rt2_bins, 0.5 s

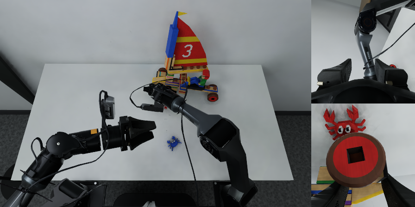R 446 -11 74, 53 0 -85, 10 99 6, 47. L 156 26 371, 24 -95 -18, -25 12 -96, 44. Camera -4 14 884, 42 -1 -91, 1 -100 1

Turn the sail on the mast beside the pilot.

0 135 164 127 128 130 125 171 128 128 128 128 128 128 142
